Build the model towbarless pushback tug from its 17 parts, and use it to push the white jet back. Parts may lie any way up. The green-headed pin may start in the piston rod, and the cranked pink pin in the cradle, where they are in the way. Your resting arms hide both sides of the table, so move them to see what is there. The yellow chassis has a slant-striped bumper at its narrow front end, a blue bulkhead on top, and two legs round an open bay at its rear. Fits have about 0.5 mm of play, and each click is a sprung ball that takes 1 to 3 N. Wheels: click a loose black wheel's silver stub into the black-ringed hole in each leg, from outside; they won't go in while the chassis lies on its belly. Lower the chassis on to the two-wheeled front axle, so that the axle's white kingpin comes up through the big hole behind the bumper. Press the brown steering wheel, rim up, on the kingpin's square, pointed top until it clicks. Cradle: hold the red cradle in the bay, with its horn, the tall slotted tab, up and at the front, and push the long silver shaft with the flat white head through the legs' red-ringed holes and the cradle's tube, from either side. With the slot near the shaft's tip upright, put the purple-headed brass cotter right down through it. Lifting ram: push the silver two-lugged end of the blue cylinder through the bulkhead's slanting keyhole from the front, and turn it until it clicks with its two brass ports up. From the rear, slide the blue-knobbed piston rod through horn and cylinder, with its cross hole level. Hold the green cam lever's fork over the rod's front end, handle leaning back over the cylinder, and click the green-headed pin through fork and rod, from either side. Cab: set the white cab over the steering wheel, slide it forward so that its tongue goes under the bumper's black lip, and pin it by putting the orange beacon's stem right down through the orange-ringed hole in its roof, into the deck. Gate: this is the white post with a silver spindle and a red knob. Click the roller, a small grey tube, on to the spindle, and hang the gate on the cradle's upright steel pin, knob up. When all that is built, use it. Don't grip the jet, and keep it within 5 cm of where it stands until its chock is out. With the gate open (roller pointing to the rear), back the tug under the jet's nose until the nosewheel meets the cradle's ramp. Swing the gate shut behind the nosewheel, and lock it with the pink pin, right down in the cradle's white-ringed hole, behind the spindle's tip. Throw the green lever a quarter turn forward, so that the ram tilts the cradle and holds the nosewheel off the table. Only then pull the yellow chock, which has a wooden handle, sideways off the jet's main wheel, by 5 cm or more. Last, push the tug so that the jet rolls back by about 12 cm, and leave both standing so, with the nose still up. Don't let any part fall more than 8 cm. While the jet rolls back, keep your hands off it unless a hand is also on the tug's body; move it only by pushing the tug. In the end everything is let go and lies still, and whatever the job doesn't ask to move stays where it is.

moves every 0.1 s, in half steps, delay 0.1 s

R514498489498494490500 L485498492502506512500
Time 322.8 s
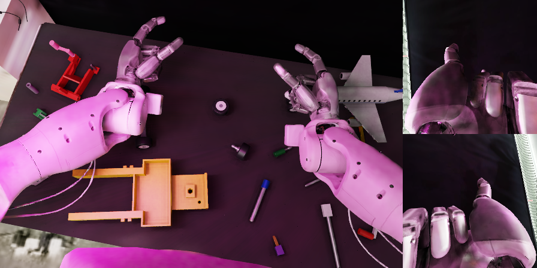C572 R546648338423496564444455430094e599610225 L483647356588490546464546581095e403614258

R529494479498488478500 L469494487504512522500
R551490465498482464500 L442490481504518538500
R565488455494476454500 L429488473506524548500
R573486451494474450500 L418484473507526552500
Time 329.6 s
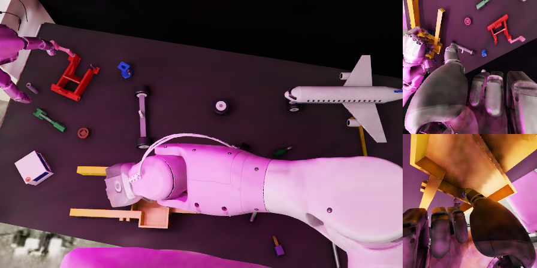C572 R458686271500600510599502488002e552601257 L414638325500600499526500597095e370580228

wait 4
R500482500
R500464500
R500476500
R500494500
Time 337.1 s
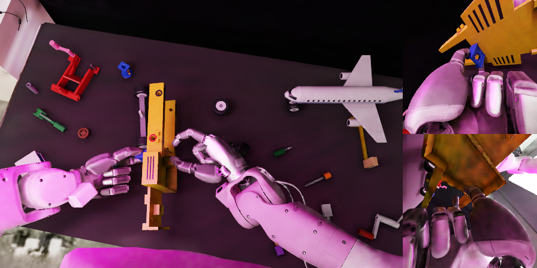C572 R486669294404528509489495401025e586633218 L465675293594481527523597489042e377596240

R514496500
R506500501
hold
hold
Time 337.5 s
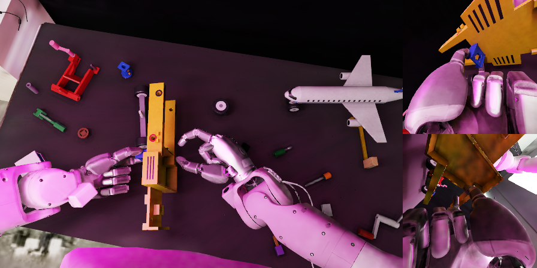C572 R488669294404528509489495401025e589631218 L465675293594481527523597489042e377596240

R513484514497502492510
R523468527496502487510
R545474553495504468517
R565486574490508455513
R572502581490508453517
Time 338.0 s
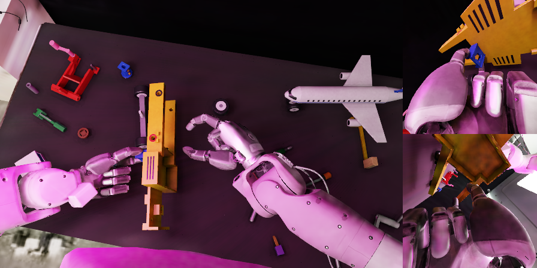C572 R497664304413548510484492402045e592624222 L465675293594481527523597489042e377596240

R572520579490508453512
R565538574490508455513
R561548571490508455508
R553558564491506461505
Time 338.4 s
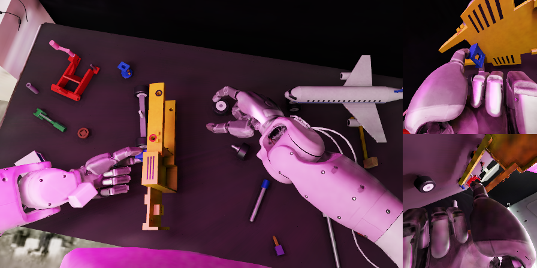C572 R511672320436576510476492403062e591617230 L465675293594481527523597489042e377596240

R548566557492506467500
R530556535494504479500
R513540520498502488500
R505520507
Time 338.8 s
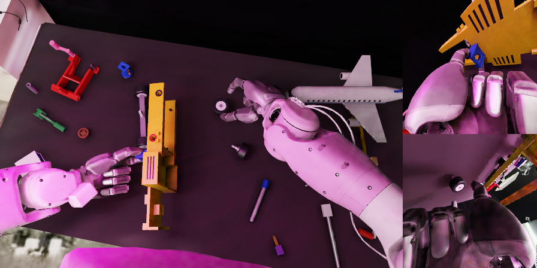C572 R518684329450586508471493404064e585616237 L465675293594481527523597489042e377596240

R500504502
hold
hold
R496510503
R490520504
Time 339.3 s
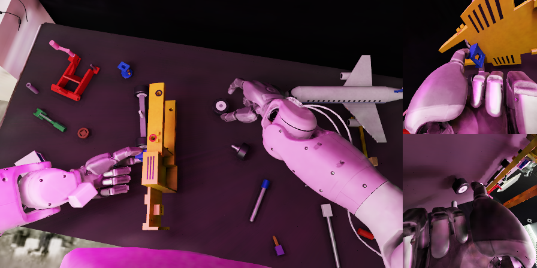C572 R518685329451587508471493405064e583617238 L465675293594481527523597489042e377596240

R482530503500500502496
R478536504
R482528503
R486516502
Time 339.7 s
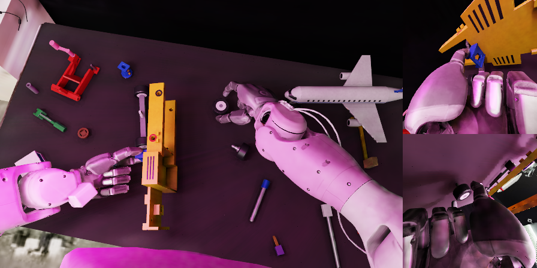C572 R514692330450586508471492405062e579620239 L465675293594481527523597489042e377596240

R492506501500500500485
R496500501500500500485
R500500502500500500460
R500500502500500500460
